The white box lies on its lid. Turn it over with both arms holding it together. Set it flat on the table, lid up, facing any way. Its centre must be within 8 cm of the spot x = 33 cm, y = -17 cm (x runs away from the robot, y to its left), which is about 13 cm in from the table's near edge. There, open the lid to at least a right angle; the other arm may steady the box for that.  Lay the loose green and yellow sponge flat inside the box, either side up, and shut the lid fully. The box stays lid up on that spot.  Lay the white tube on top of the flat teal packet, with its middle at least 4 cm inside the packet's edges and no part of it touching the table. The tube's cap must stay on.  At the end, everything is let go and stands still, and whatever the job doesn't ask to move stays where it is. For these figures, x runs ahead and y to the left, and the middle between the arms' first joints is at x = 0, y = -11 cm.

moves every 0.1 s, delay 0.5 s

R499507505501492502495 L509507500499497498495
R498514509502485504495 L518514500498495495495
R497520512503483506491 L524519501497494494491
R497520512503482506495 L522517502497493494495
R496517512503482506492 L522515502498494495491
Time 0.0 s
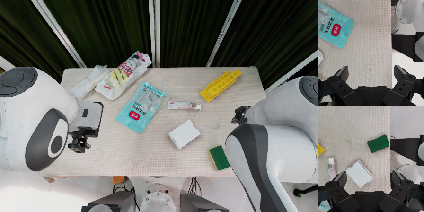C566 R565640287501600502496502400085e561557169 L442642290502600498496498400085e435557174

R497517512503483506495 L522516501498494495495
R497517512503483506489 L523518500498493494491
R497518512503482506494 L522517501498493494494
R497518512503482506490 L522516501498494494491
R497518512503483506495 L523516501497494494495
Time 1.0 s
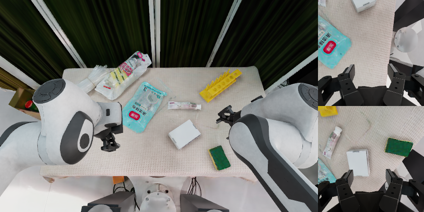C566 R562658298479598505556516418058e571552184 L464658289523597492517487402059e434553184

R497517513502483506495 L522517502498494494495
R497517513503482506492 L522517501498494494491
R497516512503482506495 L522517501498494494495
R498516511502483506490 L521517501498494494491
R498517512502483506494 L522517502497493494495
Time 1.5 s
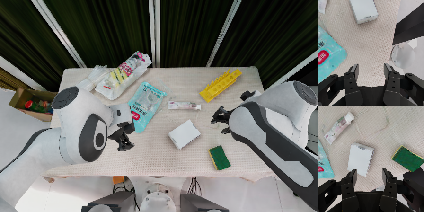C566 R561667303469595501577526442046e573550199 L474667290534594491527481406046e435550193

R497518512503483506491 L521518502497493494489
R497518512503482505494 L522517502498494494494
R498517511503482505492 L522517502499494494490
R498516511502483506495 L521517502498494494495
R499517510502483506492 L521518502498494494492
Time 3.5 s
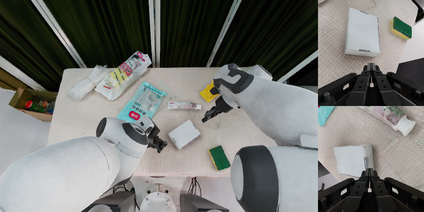C566 R557697319453583470572555541001e556565252 L508697290565576497549455426001e450553232

L502501502
hold
hold
hold
hold
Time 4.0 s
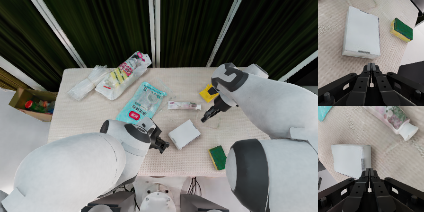C566 R556699320454583468569556547001e556567255 L511699290567574498550453427001e452554235

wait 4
R494514497 L502514503
R489527493500501500499 L505528507
R486535493 L506535509499501500499
R490523495 L507521509
R492508497 L507506508
R495500497 L507499504
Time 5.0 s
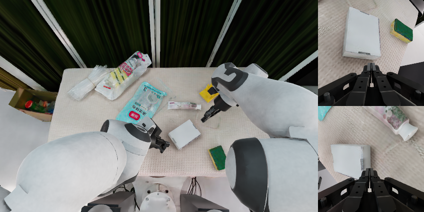C566 R556700320454583467568556547001e555568256 L511700291567574499550453427001e454556238

R495501496 L506501501
R496501498 L504501502
R496501498 L504500502
R496501498 L504499502
R496501497 L504500501
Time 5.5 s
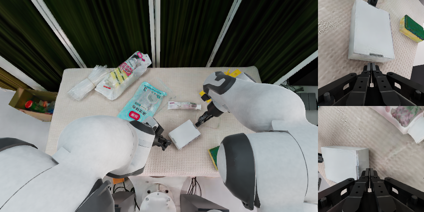C566 R551710317454582468569557546001e553571259 L514710295568573497549452427001e458561247

R495501497 L504500502
R494501496 L506500503
R491501494 L508500505
R489501493 L510500506
R489498493 L510497506
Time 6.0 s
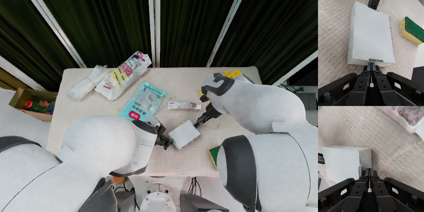C566 R550710316454583468569556546001e553570258 L516710295568574498549453427001e459562248

R489495493 L510494506
R489486493495500502499 L510485506499498497499
R489479493491500502499 L510477506498497493499
R489476493485503503499 L508471508495498486499
R489478492481506502499 L507472511493500483499
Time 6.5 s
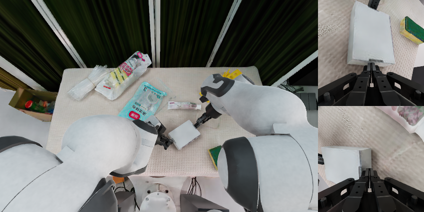C566 R550710316455584469570554547001e553569257 L516710296567574497549453427001e459561247

R489482491480509503499 L506476513492502483499
R490483493482510503499 L507477514492502485499
R490482493483511504499 L509478513492502486499
R489481495483511505499 L508478514491502487499
R487482496483511505499 L508480513490502488499
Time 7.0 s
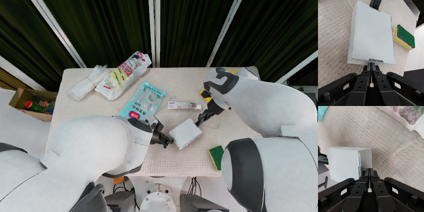C566 R550701316453578459572561533001e555569257 L516703296577563494543441432001e455560247

R487483497483512505499 L508480513490501489499
R486483497483512505499 L508482513489501489499
R486482498484512506499 L509482512489501490499
R486489499491507504499 L510489508493501494499
R486495499497502503499 L511495503
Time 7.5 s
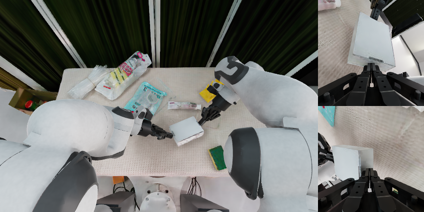C566 R551692314442563448574568499001e558573262 L514693301589542483525423442001e450563254

R485498498 L511497499
R485498498 L511496500
R486498498 L511496501
R486498498 L511496501
R486498498 L511496501
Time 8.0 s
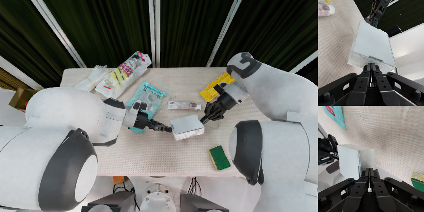C566 R552687314432551448569568476001e562576265 L513688305593528477514413452001e447567260

R486498498 L511496501
R486498498 L511496501
R486498498 L511496501
R486498498 L511496501
R486498498 L511496501
R486498498 L511496501
R487492498492506504499 L510491505495500497499
R487487499486511505499 L508485508490499494499
R487484501484513507499 L508483512488499492499
R487487502485512506499 L508487511487499493499
R486487502486512506499 L508488508487499494499
R486487502486513506499 L508488508487499495499
R487489502486513505499 L509489509487498496499
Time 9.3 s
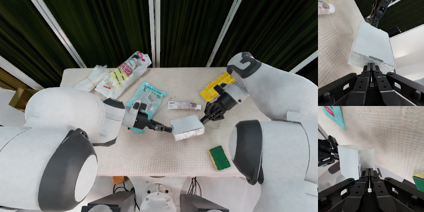C566 R552685314427544449566566464001e563577266 L513685306595523477512410459001e446568261

R487490502486513505499 L509489508486497496499
R486492503485513506499 L509491507486497497499
R486493503485513506499 L509492505486497498499
R486494504486512505499 L509493505486496499499
R486494503486512504499 L509494504485496499499
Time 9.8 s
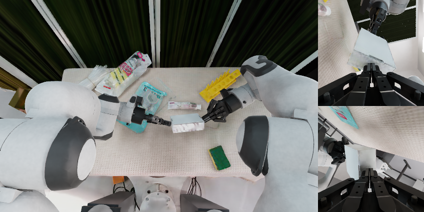C566 R551679314413527458549557434001e568580268 L512680311597507478503402481001e444571265

R486495503486512504499 L509495502485495500499
R486496503485512504499 L509495501485495501499
R486498502485512504499 L510497499484494502499
R486499503485511503499 L509497498484494503499
R486500502485511502499 L509498497484493504499
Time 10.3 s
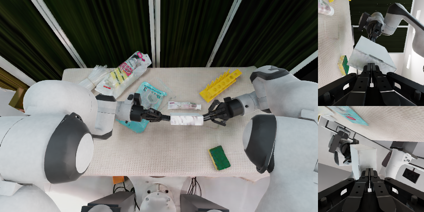C566 R549676315404511474528538412001e572580267 L511677316599499486500400508001e442572266

R485500501484510502499 L508498498484492504499
R485499499484510501499 L508497497484492505499
R486500498484509500499 L507498496484492505499
R486500497485508500499 L507498496484492506499
R487501499485509499499 L508498495484493506499
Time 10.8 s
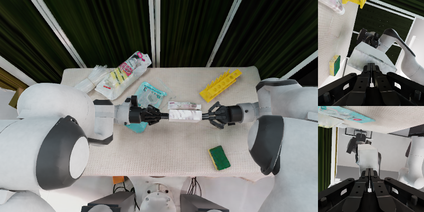C566 R548675317400501494506512401001e573578265 L510676318600500500500407536001e441569263

R487503500484509499499 L508499494483494507499
R487502499484509498499 L508499495483495507499
R486504498484508497499 L508500494484495507499
R486505498484508497499 L508502494484495507499
R487506496484508496499 L508503492483496507499
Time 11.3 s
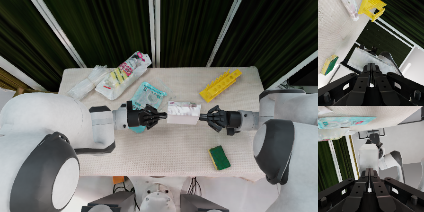C566 R546675316401502512488482402001e572572260 L507676318598512516500421562001e441562254

R487507495484508496499 L509502490483497507499
R487508491484507495499 L508504488483497508499
R486510490483507495499 L508505487483498508499
R487512488483506495499 L509507485483499509499
R487512486484506495499 L509508485483499508499
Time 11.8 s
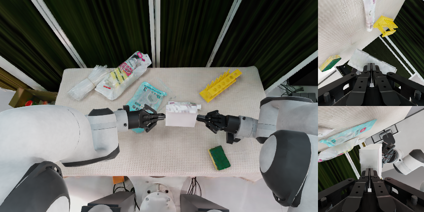C566 R544678316404513526471455416001e569565252 L505678318592531522500444583001e443557244

R487513485484505494499 L509510485483499509499
R487514485483505494499 L509511484483500508499
R486515485483504494499 L508512484483500509499
R487516485483503494499 L509513484482501508499
R487517484483502493499 L509516485482502509499
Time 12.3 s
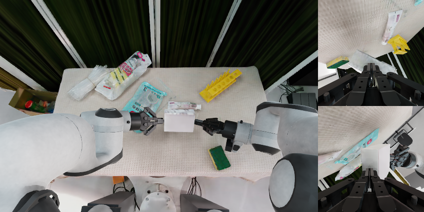C566 R543683312411532533454436439001e567559243 L504684313584552516500471596001e444554238

R487516485483502493499 L509517487482502508499
R487517487483502493499 L509517489483502509499
R488518488483502493499 L510516490483503509499
R488517491483501493499 L510515492482503508499
R488516493484500494499 L510514494483503507499
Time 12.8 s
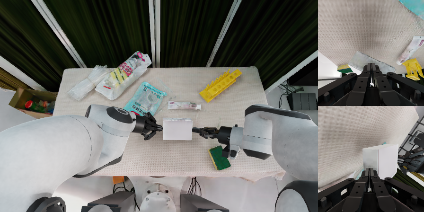C566 R542693305420553528440428466001e564555236 L502693306573568498500502600001e447555240

R488509496490499497499 L510508497489502504499
R489507498491500498499 L512504499491502504499
R490507497489500498499 L512503498490502504499
R488508498489499497499 L510505500490503504499
R488505500493499498499 L510504501492502502499
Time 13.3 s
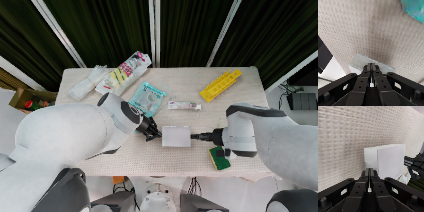C566 R541702300430570515428431489001e561556237 L502702302562575477500529596001e450560248

R489504498497499500499 L511502499496501501499
R490504498 L512502499
R489504498 L511502499
R489504499 L511502500
R489503499 L511501501
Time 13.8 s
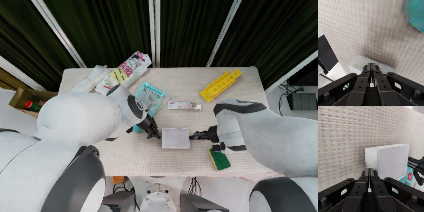C566 R541707299437577502423437501001e558558241 L501708301554575461501546589001e452565256

R489502499 L511500500
R488500499 L510500500
R488499499 L510500500
R488499499 L510500500
R488499499 L510500500
